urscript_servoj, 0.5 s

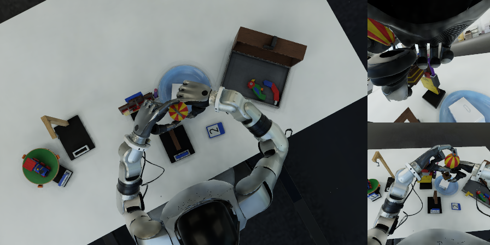R joints -27 -46 16 -9 -9 -11 43, 291 -59 185, -21 61 -76, -80 -55 -23, 40, tips -8 -65 138, -8 -119 135, 5 -76 88, 19 -80 86, 30 -85 75. L joints -26 15 -15 -21 7 6 -26, 280 -44 285, -16 -96 -25, 75 -28 60, 48, tips -6 67 137, -7 129 135, 7 79 84, 22 81 85, 36 82 77. Camera 183 -22 1339, 6 -3 -100, -40 -92 0
servoj([-0.4706, -0.7979, 0.2711, -0.1572, -0.1547, -0.1923, 0.7505]) # right
rq_move(133) # right
set_thumb([-0.008, -0.065, 0.138]) # right
set_index([-0.008, -0.119, 0.135]) # right
set_middle([0.005, -0.076, 0.088]) # right
set_ring([0.019, -0.080, 0.086]) # right
set_little([0.030, -0.085, 0.075]) # right
servoj([-0.4514, 0.2689, -0.2658, -0.3732, 0.1207, 0.1127, -0.4507]) # left
rq_move(110) # left
set_thumb([-0.006, 0.067, 0.137]) # left
set_index([-0.007, 0.129, 0.135]) # left
set_middle([0.007, 0.079, 0.084]) # left
set_ring([0.022, 0.081, 0.085]) # left
set_little([0.036, 0.082, 0.077]) # left

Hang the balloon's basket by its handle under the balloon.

servoj([-0.4940, -0.8182, 0.2382, -0.1304, -0.1136, -0.2262, 0.7623]) # right
rq_move(103) # right
set_thumb([-0.008, -0.063, 0.138]) # right
set_index([-0.009, -0.121, 0.136]) # right
servoj([-0.4428, 0.2691, -0.2638, -0.3699, 0.1179, 0.1133, -0.4583]) # left
rq_move(255) # left
set_thumb([-0.006, 0.066, 0.137]) # left
